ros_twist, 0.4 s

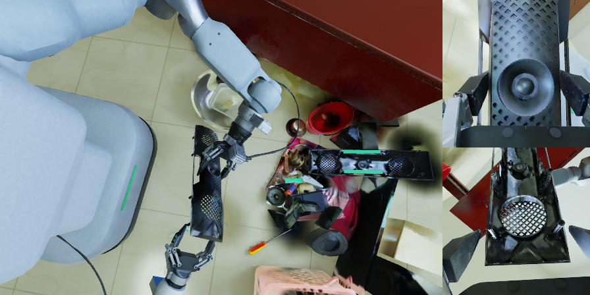R 327 -47 368, 23 97 11, -79 12 60, 101. L 307 94 316, -36 -87 -32, -79 11 60, 73. Camera 357 65 1002, -5 19 -98, 97 23 0

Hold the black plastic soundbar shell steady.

right_twist: {linear: {x: 0.003, y: 0.016, z: 0.001}, angular: {x: 0.00, y: 0.00, z: -0.02}}
right_gripper: {position: 0.070}
left_twist: {linear: {x: 0.000, y: 0.000, z: 0.000}, angular: {x: 0.00, y: 0.00, z: 0.00}}
left_gripper: {position: 0.058}
